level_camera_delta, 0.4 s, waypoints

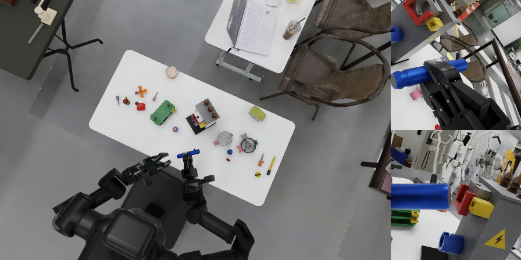R -43 1179 -21, -15 24 96, 43 89 -16, 24. L -147 1174 -38, 87 28 41, 24 49 -84, 38. Camera 1383, 0 100 10, 100 0 0

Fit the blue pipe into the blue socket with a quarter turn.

R487496501495504516489 L500500500500500500499
